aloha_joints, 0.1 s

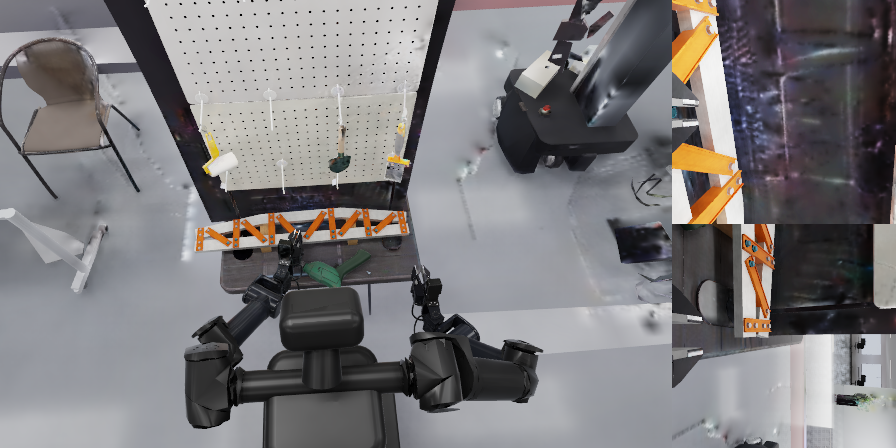R joints 0 -58 58 -89 -51 -36 -32, 416 -333 116, 96 2 -26, 2 -100 0, 19. L joints -25 15 -55 -52 37 -19 17, 590 91 98, 95 -22 -22, -23 -97 -1, 9. Camera -129 -26 1452, 49 -2 -87, -5 -100 -1
[-0.440, 0.262, -0.967, -0.915, 0.640, -0.331, 0.304, 0.09, 0.001, -1.006, 1.006, -1.549, -0.883, -0.630, -0.556, 0.18]

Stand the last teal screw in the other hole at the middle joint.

[-0.443, 0.249, -0.966, -0.884, 0.629, -0.352, 0.301, 0.00, 0.001, -1.006, 1.006, -1.549, -0.882, -0.630, -0.556, 0.18]
